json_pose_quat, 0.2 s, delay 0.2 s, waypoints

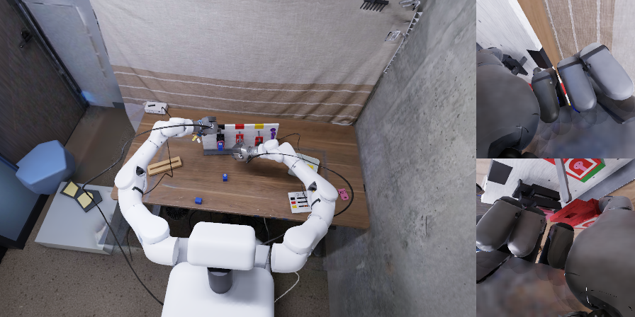R 653 -21 162, 71 8 -70, 11 -99 0, 42, tips -25 -138 238, -22 -186 238, -4 -138 138, 19 -142 130, 32 -145 124. L 712 149 256, 61 20 -76, 44 -89 12, 52, tips -54 138 231, -52 197 232, -18 138 131, 4 142 127, 23 144 123. Camera -184 -41 1394, 54 2 -84, 7 -100 2
{"right": {"position": [0.653, -0.021, 0.162], "rotation": [0.023, -0.922, -0.049, -0.384], "gripper": 0.042, "thumb": [-0.025, -0.138, 0.238], "index": [-0.022, -0.186, 0.238], "middle": [-0.004, -0.138, 0.138], "ring": [0.019, -0.142, 0.130], "little": [0.032, -0.145, 0.124]}, "left": {"position": [0.712, 0.149, 0.256], "rotation": [0.021, -0.910, -0.233, -0.343], "gripper": 0.052, "thumb": [-0.054, 0.138, 0.231], "index": [-0.052, 0.197, 0.232], "middle": [-0.018, 0.138, 0.131], "ring": [0.004, 0.142, 0.127], "little": [0.023, 0.144, 0.123]}}

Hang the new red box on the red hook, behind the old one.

{"right": {"position": [0.663, -0.020, 0.163], "rotation": [0.019, -0.919, -0.048, -0.391], "gripper": 0.000}, "left": {"position": [0.712, 0.149, 0.257], "gripper": 0.054, "little": [0.023, 0.145, 0.123]}}
